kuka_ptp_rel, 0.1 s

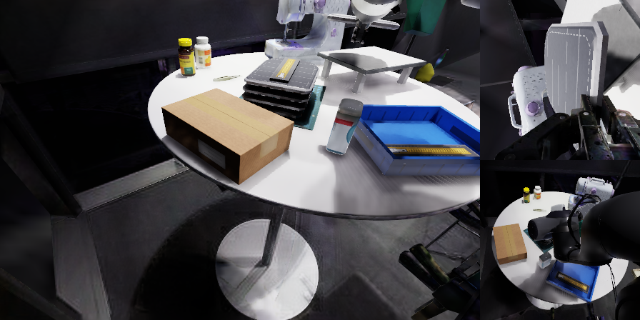R joints -10 15 21 -123 -93 121 45, 654 -63 197, 54 -74 -40, -20 35 -92, 16. Camera 289 508 273, 64 -44 -63, -54 -84 4

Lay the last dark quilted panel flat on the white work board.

PTP_REL {A1 -0.04, A2 1.10, A3 -0.32, A4 1.34, A5 0.48, A6 -0.61, A7 -0.33}
GRIP(0.0)
